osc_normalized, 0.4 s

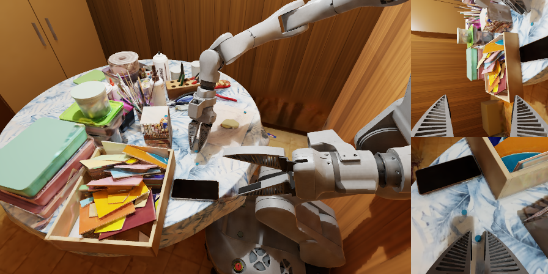R 534 -30 29, 10 41 -91, 97 -23 0, 25. L 367 255 289, 94 0 -33, -33 2 -94, 118. Camera 373 533 668, 15 -69 -70, -98 -21 0

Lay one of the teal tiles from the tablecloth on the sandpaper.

[0.002, 0.008, -0.036, 0.000, 0.000, 0.000, 0.56, 0.000, 0.000, 0.000, 0.000, 0.000, 0.000, -0.97]
